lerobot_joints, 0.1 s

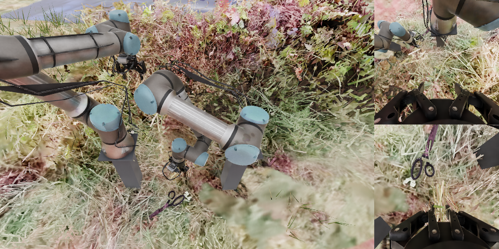R joints 153 -15 138 -217 -95 98, 41 20 366, 11 2 -99, 57 82 8, 33. L joints 55 -118 131 -104 -90 -30, 311 254 860, 0 0 -100, 9 100 0, 87. Camera -554 -6 1437, 68 -3 -74, -2 -100 1
{"right_j1.pos": 153.3, "right_j2.pos": -15.3, "right_j3.pos": 138.3, "right_j4.pos": -216.8, "right_j5.pos": -94.6, "right_j6.pos": 98.3, "right_grip.pos": 38, "left_j1.pos": 54.9, "left_j2.pos": -117.5, "left_j3.pos": 131.2, "left_j4.pos": -103.9, "left_j5.pos": -90.0, "left_j6.pos": -29.8, "left_grip.pos": 99}

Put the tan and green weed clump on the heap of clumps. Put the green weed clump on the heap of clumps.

{"right_j1.pos": 141.9, "right_j2.pos": -14.4, "right_j3.pos": 137.4, "right_j4.pos": -217.3, "right_j5.pos": -95.4, "right_j6.pos": 88.8, "right_grip.pos": 0, "left_j1.pos": 54.9, "left_j2.pos": -117.5, "left_j3.pos": 131.2, "left_j4.pos": -103.9, "left_j5.pos": -89.9, "left_j6.pos": -29.8, "left_grip.pos": 99}
